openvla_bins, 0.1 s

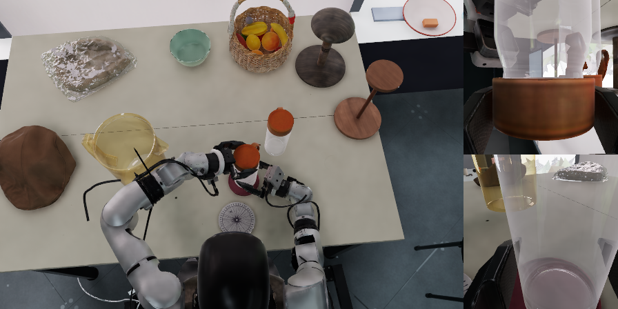R 37 51 1077, -91 -38 16, 42 -84 34, 64. L 43 8 967, 83 -10 54, -34 -87 36, 68. Camera 1077, -1 -36 -93

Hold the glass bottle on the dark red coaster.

128 128 128 128 129 129 70 128 128 128 127 127 126 86
